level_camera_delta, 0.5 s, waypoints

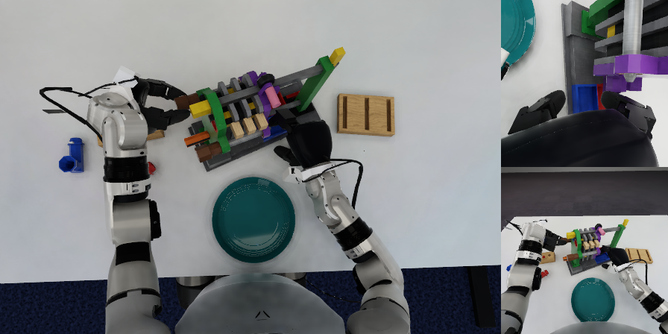R 60 637 197, -59 73 34, -28 -58 77, 46, tips -14 53 126, -16 109 124, -48 41 56. L -122 555 231, 92 39 0, -23 55 80, 42, tips 11 51 125, 12 102 132, 47 35 55. Camera 692, 1 98 20, 100 -1 0

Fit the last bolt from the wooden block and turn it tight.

R500500500500500500504t500501500 L498498501500499500475t498508499i498493498
